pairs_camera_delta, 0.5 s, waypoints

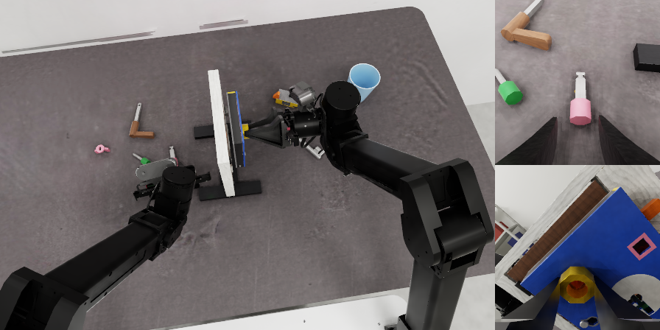R 2 -67 640, -99 13 -4, -9 -40 91, 28. L -180 10 771, -19 -49 85, 97 -24 8, 36. Camera 747, -1 -35 -94

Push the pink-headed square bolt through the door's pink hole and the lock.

R: rotation rx=+0.0 ry=+0.0 rz=-0.1 grip=-28 | L: position x=-1 y=-9 z=+15 rotation rx=+0.0 ry=+0.4 rz=+0.6 grip=+1
